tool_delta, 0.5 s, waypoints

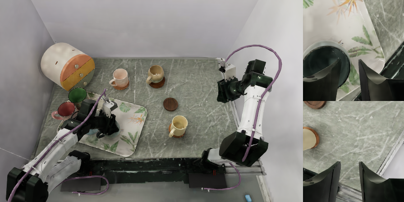R 363 711 460, -27 82 50, 89 1 46, 32. L -154 849 352, 64 67 38, 70 -31 -64, 30. Camera 958, 3 86 51, 100 -4 0

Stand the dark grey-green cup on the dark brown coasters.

R500500500500500500499 L489497516499502502499
